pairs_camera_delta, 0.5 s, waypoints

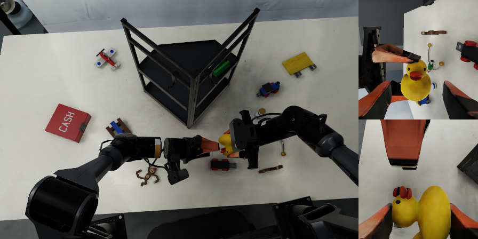R 151 75 752, -54 32 78, -5 -93 36, 62. L 87 88 731, 95 7 31, -32 36 88, 61. Camera 874, -1 -31 -95

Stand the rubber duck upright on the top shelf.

R: position x=-1 y=+2 z=-2 rotation rx=-0.3 ry=-0.5 rz=+0.0 grip=-10 | L: position x=+52 y=+5 z=+13 rotation rx=+1.8 ry=+0.7 rz=+0.2 grip=-1
